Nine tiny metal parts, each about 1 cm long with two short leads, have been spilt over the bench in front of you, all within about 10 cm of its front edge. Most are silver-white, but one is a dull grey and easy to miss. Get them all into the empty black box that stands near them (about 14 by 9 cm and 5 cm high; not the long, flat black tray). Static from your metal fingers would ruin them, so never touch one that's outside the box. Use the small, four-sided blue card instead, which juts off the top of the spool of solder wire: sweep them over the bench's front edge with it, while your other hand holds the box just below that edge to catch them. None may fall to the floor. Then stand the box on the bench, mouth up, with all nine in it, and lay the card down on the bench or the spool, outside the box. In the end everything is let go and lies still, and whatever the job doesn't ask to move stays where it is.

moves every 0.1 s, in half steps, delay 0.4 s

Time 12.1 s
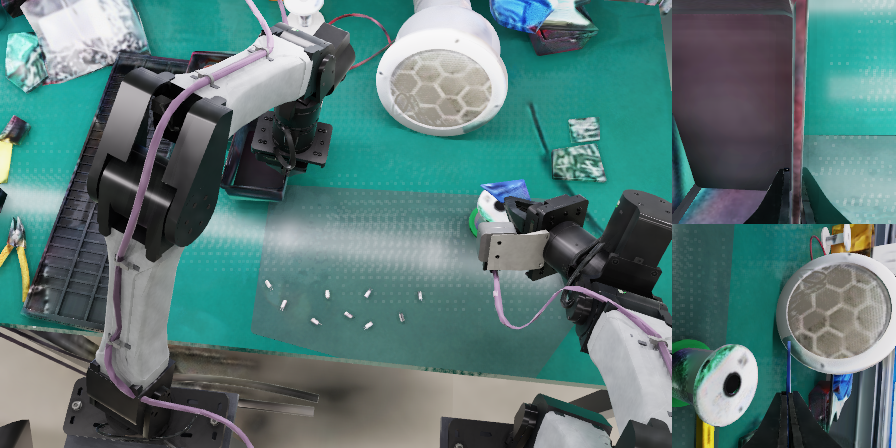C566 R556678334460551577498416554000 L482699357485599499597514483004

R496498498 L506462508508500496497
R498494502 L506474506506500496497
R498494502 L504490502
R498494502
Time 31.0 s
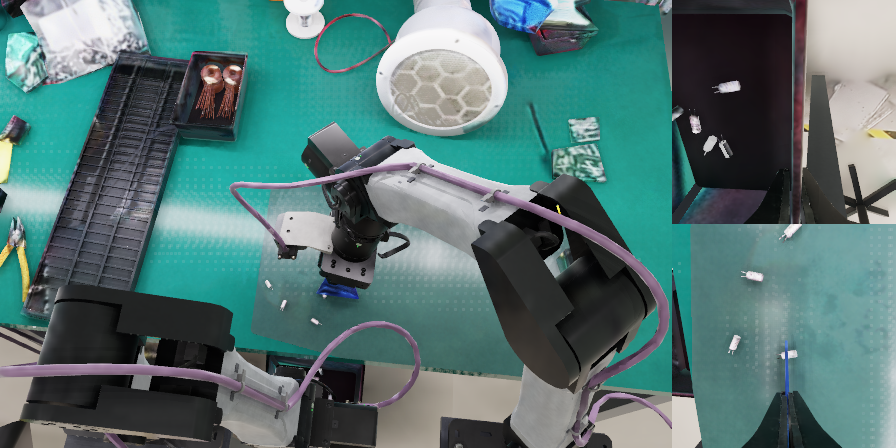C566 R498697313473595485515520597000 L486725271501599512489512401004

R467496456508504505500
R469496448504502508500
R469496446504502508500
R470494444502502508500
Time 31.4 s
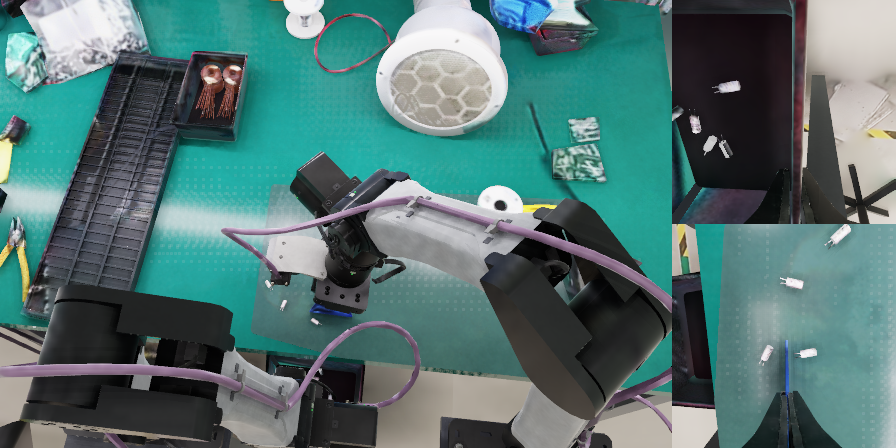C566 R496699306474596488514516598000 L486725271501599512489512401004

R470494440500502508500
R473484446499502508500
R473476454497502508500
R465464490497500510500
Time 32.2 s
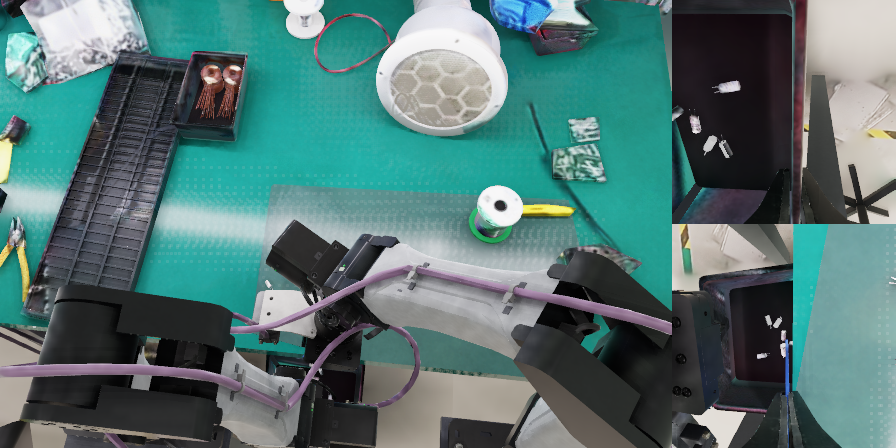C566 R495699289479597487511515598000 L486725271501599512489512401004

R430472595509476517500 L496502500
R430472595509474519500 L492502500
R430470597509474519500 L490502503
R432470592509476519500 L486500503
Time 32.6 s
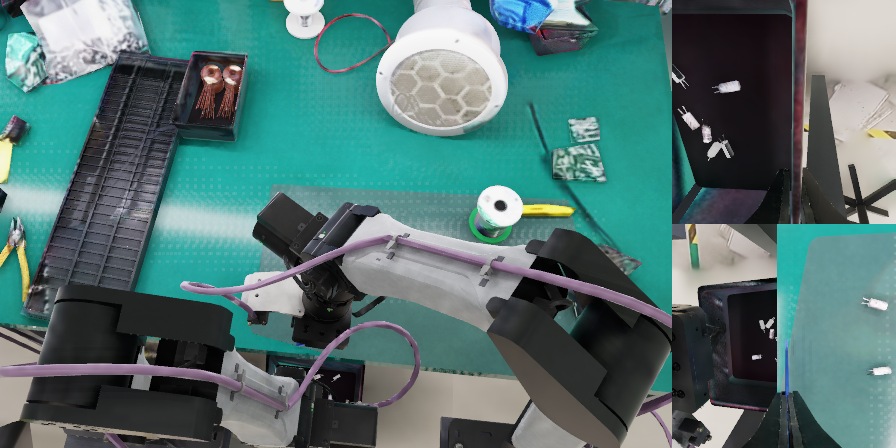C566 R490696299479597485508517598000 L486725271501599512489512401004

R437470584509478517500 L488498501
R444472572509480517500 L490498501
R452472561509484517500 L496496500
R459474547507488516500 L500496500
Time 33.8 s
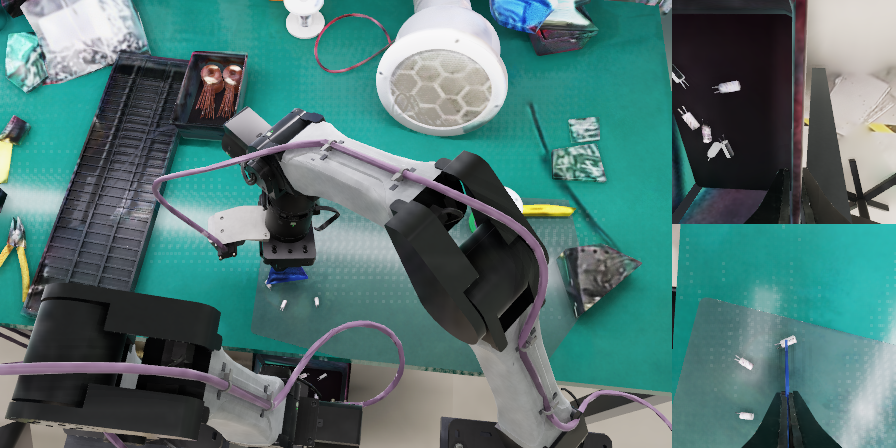C566 R480697319482596477488521597000 L480726271499599512489512401004

R462506534513500515500
R462506534513500515500 L504496500
R462504534515500515500 L504496500
R464504534515500515500 L504496500
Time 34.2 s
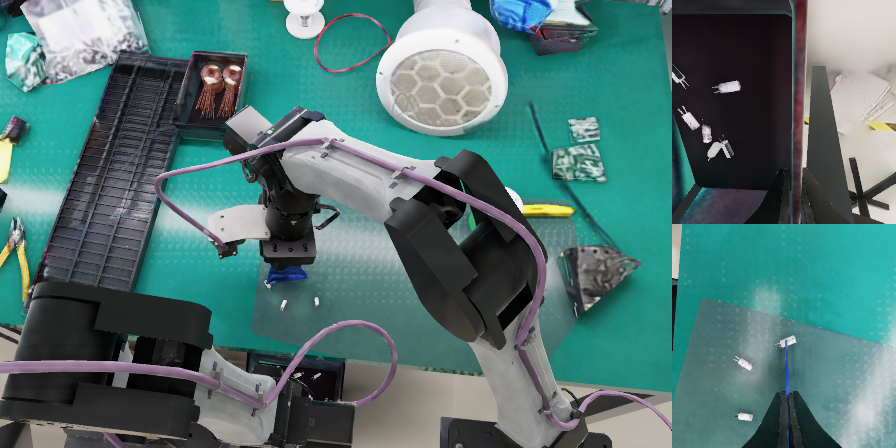C566 R480698319481595477487521597000 L478725272499599512489512401004

R464506534515500513500 L504498500
R468504532513500513500
R472504530513500509500
R476504530513500509500
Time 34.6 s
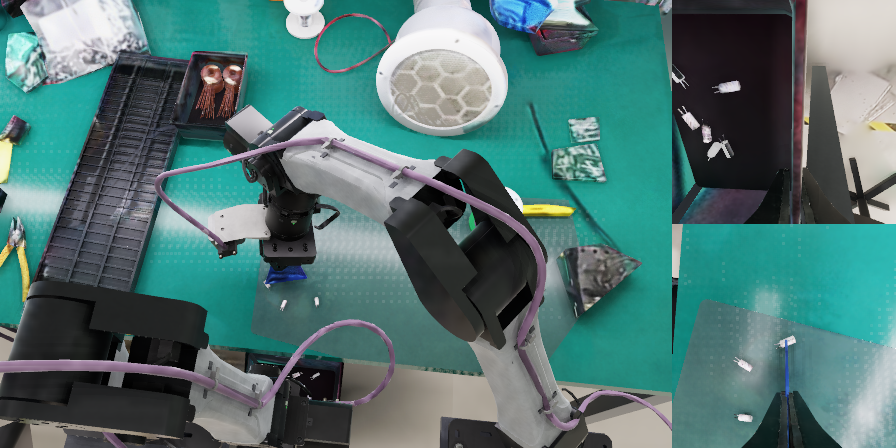C566 R480698320480595476487521597000 L478725272500599512489512401004

R478504527512500507500
R480504527512500507500
R480504527512500507500
R480504527512500507500
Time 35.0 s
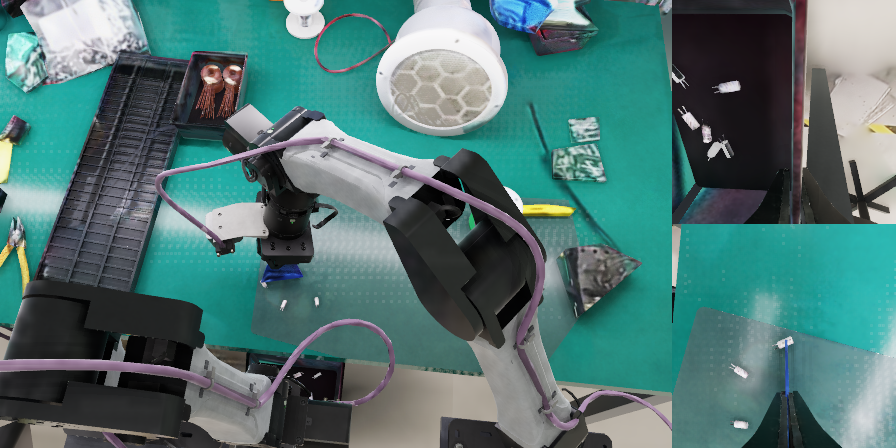C566 R479698320478595477487521597000 L479725272501599512489512401004

R485490521512500507500 L502500500
R489474515512500507500 L506500500
R487468511513484509500 L512500499
R481460509515470509500 L520500497
R473460512517456511500 L526500496
R467462512515448511500 L530500496
R464470508513444511500 L528500498
R470476504511442509500 L526500498
R472476502511440509500 L524500499
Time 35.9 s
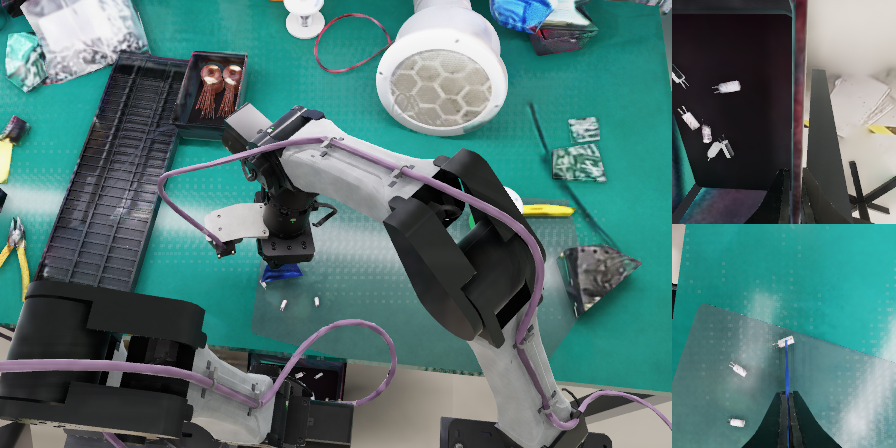C566 R478696321479595477478518596000 L480725271501599512489512401004

R472474502513440509500 L524500497
R472472502513440509500 L522500497
R474474502510440507500 L522502497
R474480502508440507500 L520502499
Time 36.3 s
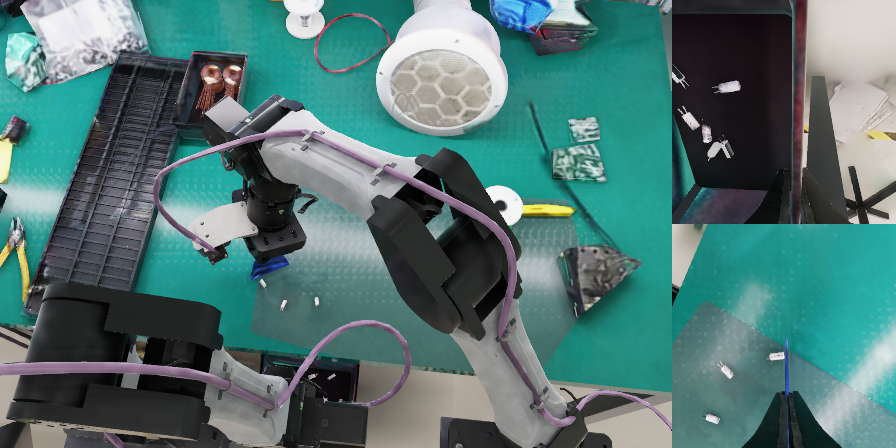C566 R474696321482595474453515587000 L485725271502599512490512401004

R476488501508442505500 L520502499
R486494499506456502500 L522500499
R492496499504470500500 L522500497
R496488500504484500500 L516502499
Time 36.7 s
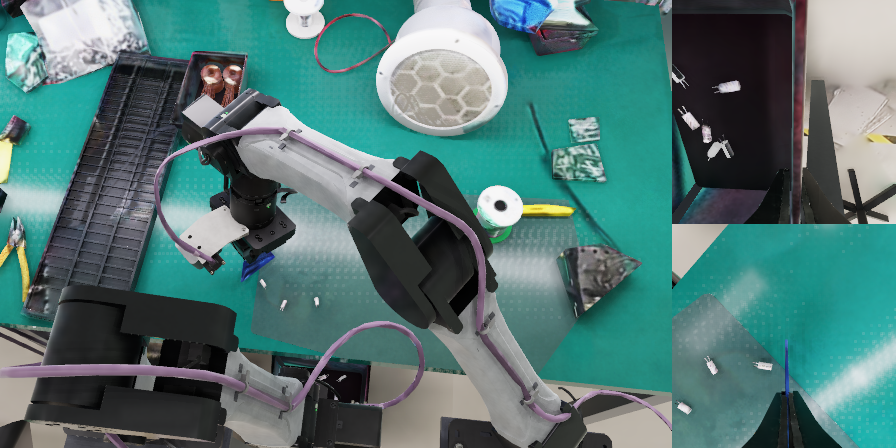C566 R469696322486595473430510571000 L489725270502599512490512401004

R494488502504490502500 L512502499
R494492504504494500500 L512502499
R494496504 L512502497
R492500504502496500500 L516502497
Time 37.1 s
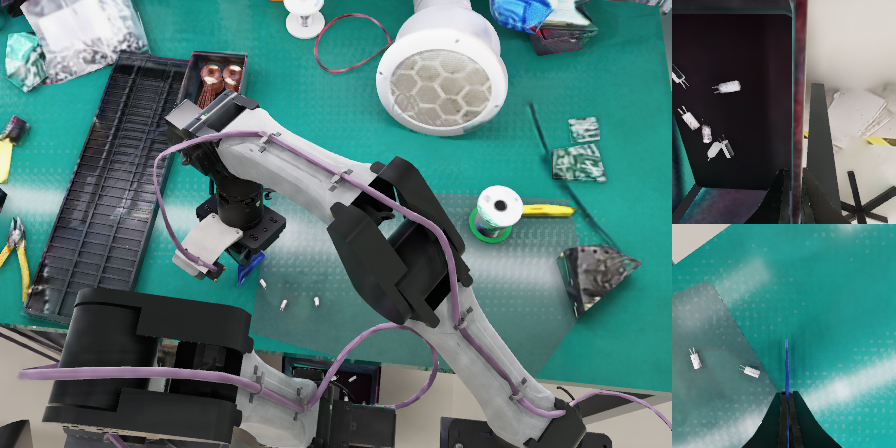C566 R468698321491595470419511558000 L493725270503599512490512401004

R492506504502496498500 L516502499
R492508504 L514502499
R492508504 L508502500
R492508504
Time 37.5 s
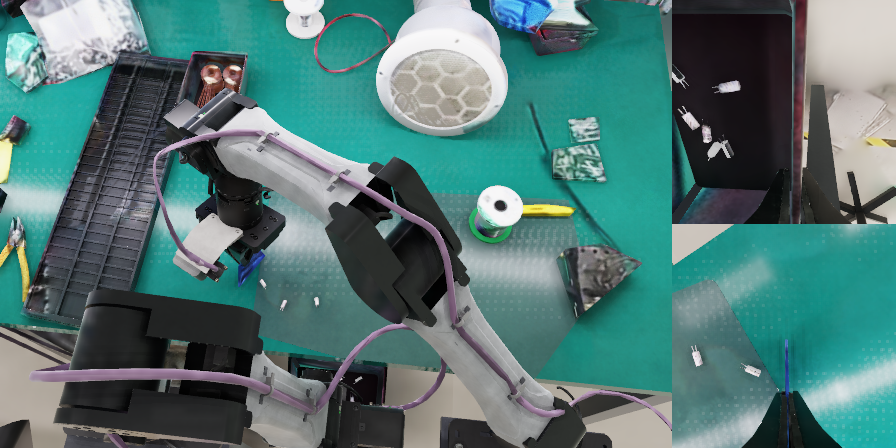C566 R468698321492595470419511557000 L494725270502599512490512401004

R492508504
R494508504
R492508504
R494508504
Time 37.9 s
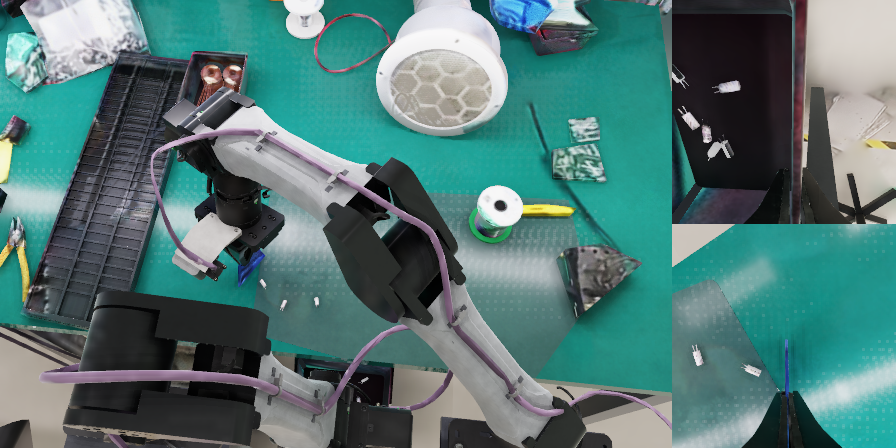C566 R468698321493595469419513557000 L496725270502599512490512401004

R494508504
R494508504
R494508504
R494508504
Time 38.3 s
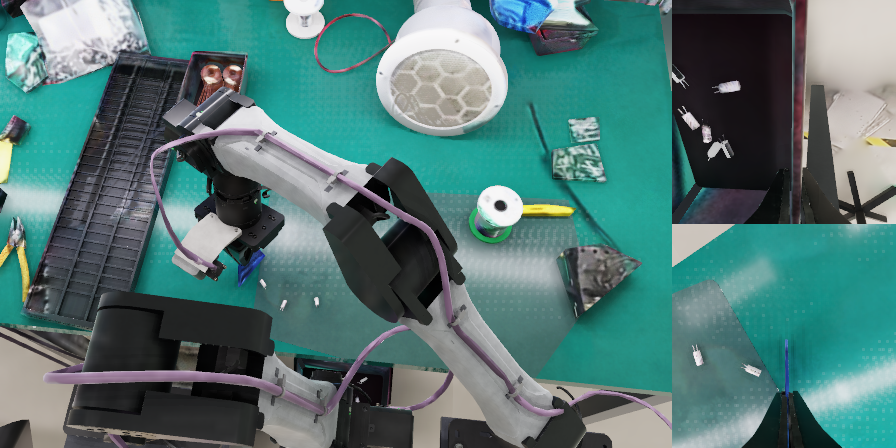C566 R468698321493595469419513557000 L496725270501599512489512401004

R508508494502498498500
R523508485500498494500
R538508474500496494500
R552508465498496492500
R565508456495496490500
R573506453495496488500
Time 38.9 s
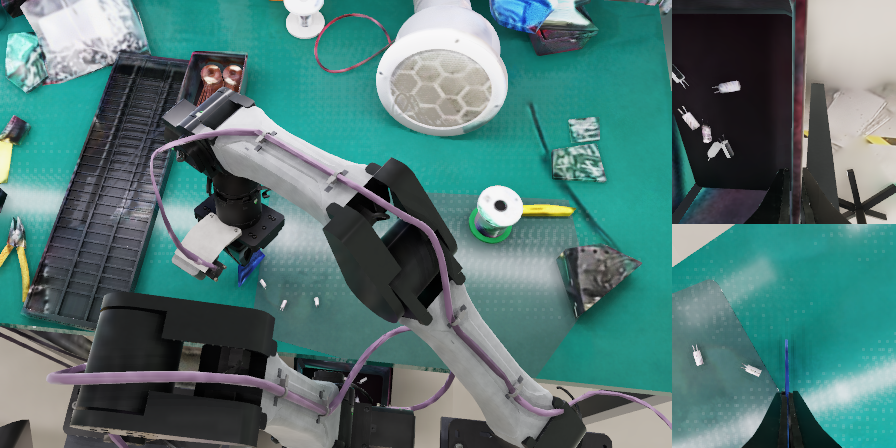C566 R468698321493595470418512556000 L496725270500599512489512401004

R577506453495498486500
R577504455495498486500
R577502457495504486500
R500500500500500500500
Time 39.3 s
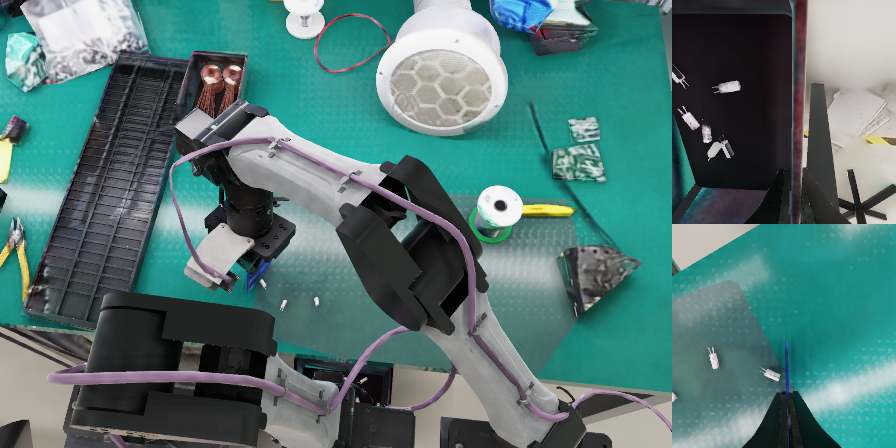C566 R473699317491595471416508554000 L496725270500599512489512401004

R500500500
R483502513
R489500511
R487500513504500506500
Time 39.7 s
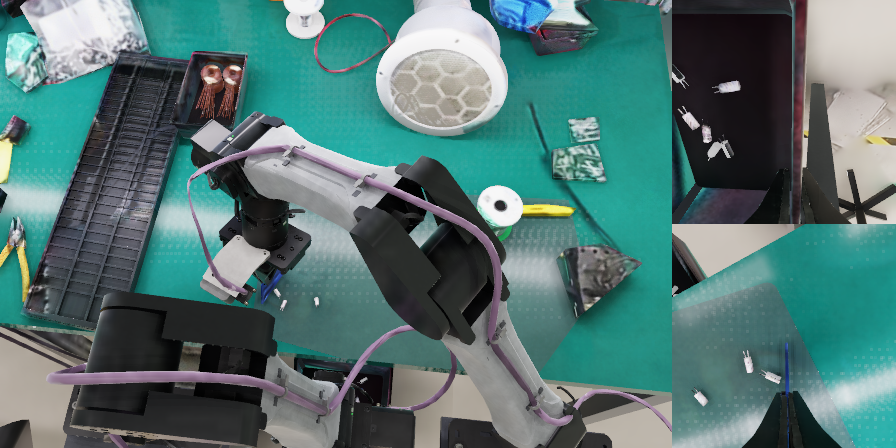C566 R479699313492595470416510553000 L496725270500599512489512401004

R487500513504500506500
R497498508515500517500
R506498504524500529500
R518500497524500527500
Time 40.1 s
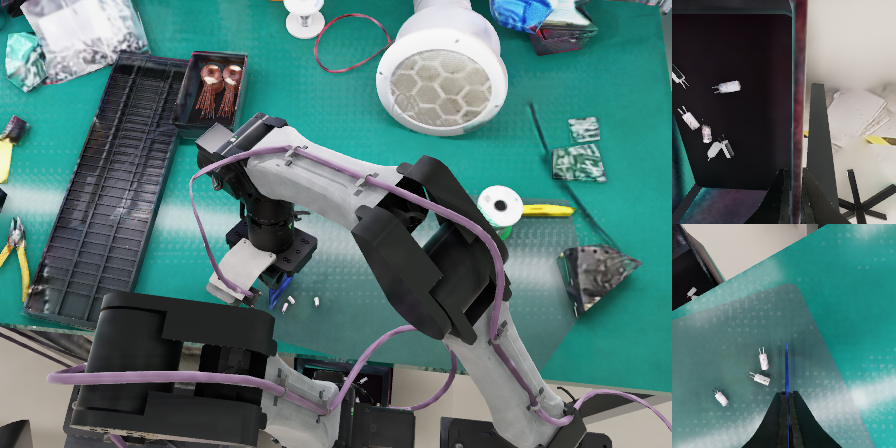C566 R479699313495594468416513553000 L496725270500599512489512401004

R523500491515500517500
R529500486508506507500
R539500480504510502500
R548502471500514496500
R558502466498518492500
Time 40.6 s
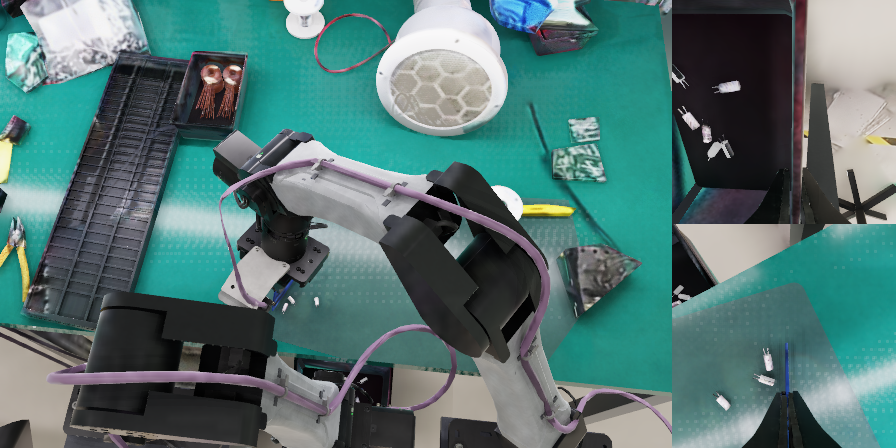C566 R481699312483596476416499554000 L496725270500599512489512401004

R560502462493530488500
R562502458489540485500
R558502458485550483500
R556502458483556481500
